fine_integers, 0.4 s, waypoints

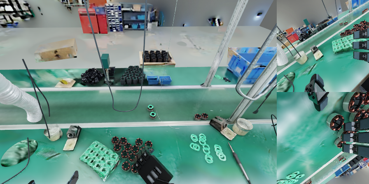R 298 -61 35, 36 -32 -88, -93 -11 -34, 75, tips -112 -54 138, -132 -139 136, -107 -160 138, -81 -177 131. L 219 409 141, 89 29 -35, 30 -95 -3, 114, tips -111 41 144, -161 174 130, -136 197 130, -109 215 122. Base. Camera 41 2 816, 75 0 -66, 0 -100 0
29810,-6089,3522,-22043,20822,-7758,7527,-11182,-5408,13814,-13174,-13946,13586,-10672,-15960,13822,-8067,-17666,13114,21851,40929,14090,-24092,-3490,-16548,11400,-11138,4138,14416,-16080,17420,12996,-13584,19673,12976,-10868,21470,12163,0,0,0

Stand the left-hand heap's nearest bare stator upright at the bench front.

29338,-6546,3514,-22028,20810,-7780,7413,-11166,-5392,13825,-13154,-13927,13612,-10699,-15994,13823,-8043,-17633,13119,21852,40916,14090,-24093,-3493,-16542,11400,-11164,4144,14411,-16060,17399,13007,-13548,19631,12995,-10868,21470,12162,-12,-1,1
